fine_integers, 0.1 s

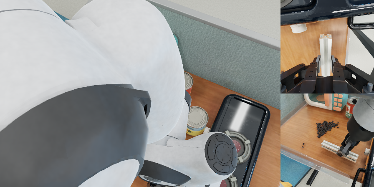R 254 -78 46, 3 34 -94, -100 7 0, 21. Camera 10 -169 851, 46 26 -85, 49 -87 0
25407,-7768,4604,-19559,20885,3432,2075

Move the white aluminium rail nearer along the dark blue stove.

25516,-8289,3566,-19537,20939,3392,8
